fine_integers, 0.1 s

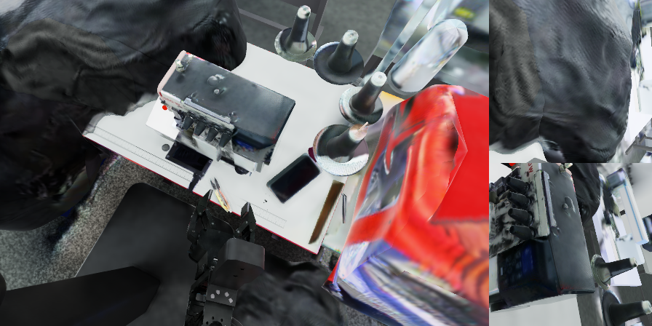R 274 -283 290, 84 30 -44, 15 -93 -33, 67. L 363 334 307, 80 -20 -57, -26 -97 -2, 107. Camera 220 -345 783, 26 13 -96, 44 -90 0
27417,-28332,29012,-23938,471,-13886,6686,36347,33438,30668,26759,-3646,14031,10740

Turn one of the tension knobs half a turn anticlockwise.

28506,-24622,26784,-21457,3859,-13302,2670,36347,33438,30668,26759,-3646,14031,10740
